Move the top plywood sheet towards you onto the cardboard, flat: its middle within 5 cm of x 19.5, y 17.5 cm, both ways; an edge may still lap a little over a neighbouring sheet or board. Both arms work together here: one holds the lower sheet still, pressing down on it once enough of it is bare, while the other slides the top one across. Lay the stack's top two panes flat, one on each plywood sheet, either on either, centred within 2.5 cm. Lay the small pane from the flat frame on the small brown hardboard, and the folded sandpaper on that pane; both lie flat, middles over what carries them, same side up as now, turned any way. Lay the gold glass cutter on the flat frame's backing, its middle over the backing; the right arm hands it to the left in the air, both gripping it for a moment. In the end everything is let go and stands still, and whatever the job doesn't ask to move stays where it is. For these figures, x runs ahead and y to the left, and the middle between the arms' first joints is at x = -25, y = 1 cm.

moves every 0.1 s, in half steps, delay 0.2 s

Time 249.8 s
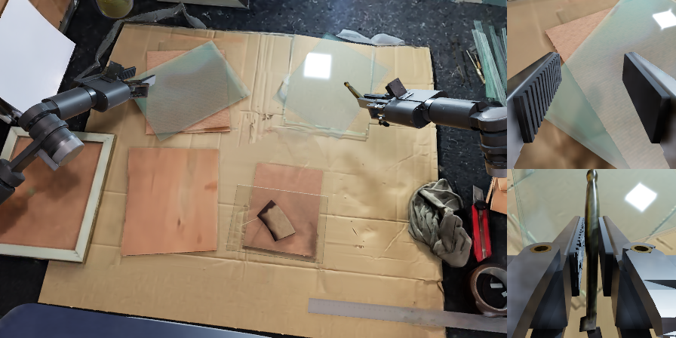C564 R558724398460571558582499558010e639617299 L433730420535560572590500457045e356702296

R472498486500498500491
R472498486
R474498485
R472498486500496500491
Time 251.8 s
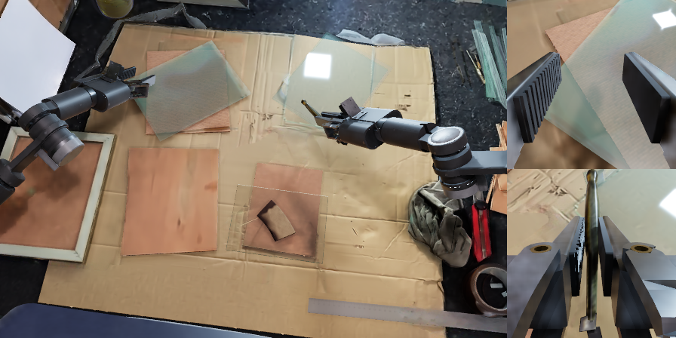C564 R533723385457571556579500561010e631618305 L433730420535560572590500457045e356702296

R472496486
R472498486500496500491
R474498485
R474498487
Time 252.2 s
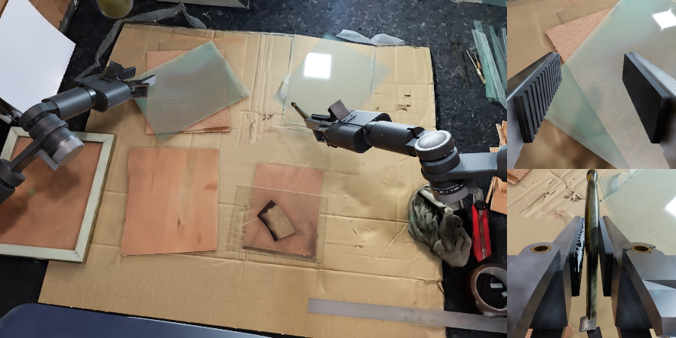C564 R527722383457571556579499562010e628618306 L433730420535560572590500457045e356702296

R472498488
R472498486
R474498485
R474498485500498500491e479488509
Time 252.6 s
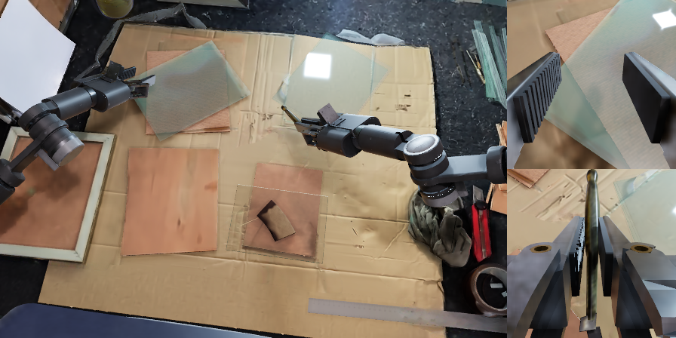C564 R523721381456571555578499563010e625618308 L433730420535560572590500457045e356702296

R472498486e477486509
R474498487500496500491
R472496488
R474496487
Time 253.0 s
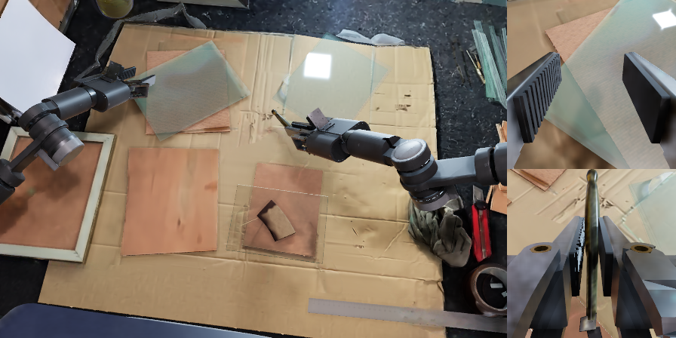C564 R517721377456571555578500563010e621617310 L433730420535560572590500457045e356702296

R472498486
R472498486
R472498486500496500491e475488509
R472498486e475486509
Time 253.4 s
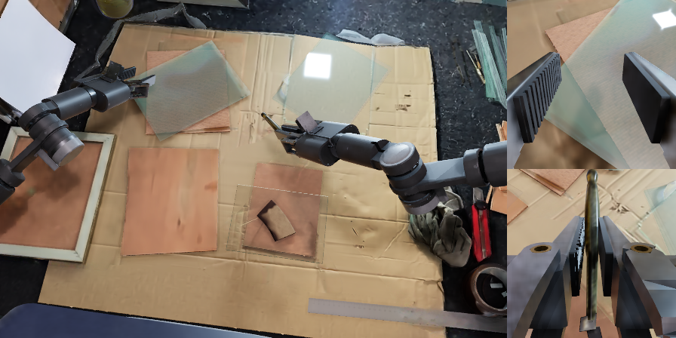C564 R512720375455571555577500564010e618617311 L433730420535560572590500457045e356702296

R476496487
R474496487
R474498487
R483498492
